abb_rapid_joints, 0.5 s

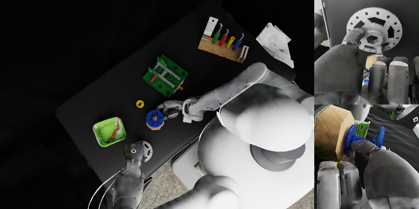R joints 58 -12 -19 73 -34 -37 6, 353 172 62, -8 94 -34, -88 10 47, 0, tips -36 -92 188, -35 -96 188, -22 -78 94, -2 -80 88, 17 -86 79. L joints 127 -73 -92 105 -118 -30 -2, 258 345 58, -3 1 -100, 92 -38 -3, 40, tips -54 72 192, -54 124 193, -27 82 91, -7 83 86, 12 89 76. Camera 222 258 1208, 16 -11 -98, -59 -81 -1
T_ROB_R: MoveAbsJ [57.5,-11.5,-18.7,73.4,-34.4,-37.2,5.7], vmax, fine, tool0;
T_ROB_R: g_MoveTo 0.0;
T_ROB_R: Set_thumb [-35.8,-92.5,187.9];
T_ROB_R: Set_index [-35.4,-96.4,188.0];
T_ROB_R: Set_middle [-22.4,-78.3,94.1];
T_ROB_R: Set_ring [-2.3,-79.9,88.4];
T_ROB_R: Set_little [16.7,-85.5,78.7];
T_ROB_L: MoveAbsJ [126.8,-72.9,-92.5,104.9,-118.0,-30.4,-2.4], vmax, fine, tool0;
T_ROB_L: g_MoveTo 39.9;
T_ROB_L: Set_thumb [-54.4,72.1,191.8];
T_ROB_L: Set_index [-53.9,123.9,192.8];
T_ROB_L: Set_middle [-27.3,81.9,91.0];
T_ROB_L: Set_ring [-7.3,83.3,86.2];
T_ROB_L: Set_little [12.1,88.7,76.0];

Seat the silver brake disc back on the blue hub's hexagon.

T_ROB_R: Set_thumb [-35.8,-92.2,188.1];
T_ROB_L: MoveAbsJ [131.0,-73.8,-92.2,105.6,-116.8,-29.4,1.4], vmax, fine, tool0;
T_ROB_L: g_MoveTo 0.0;
T_ROB_L: Set_thumb [-54.5,71.9,191.8];
